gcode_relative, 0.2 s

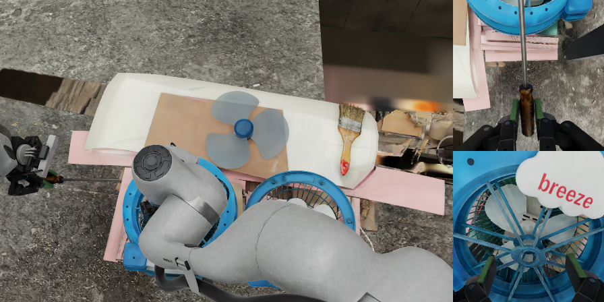R 378 146 185, 6 -2 -100, 45 -89 5, 86. L 383 431 284, 0 -30 -95, -100 0 0, 19. Camera 78 -7 1261, 39 5 -92, 12 -99 0

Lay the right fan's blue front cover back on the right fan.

T1 G91 G1 X-0.2 Y0.1 Z-2.4 A0.0 B0.0 C0.0 S85.6
T2 G91 G1 X0.0 Y0.0 Z0.0 A0.0 B0.0 C0.0 S0.3
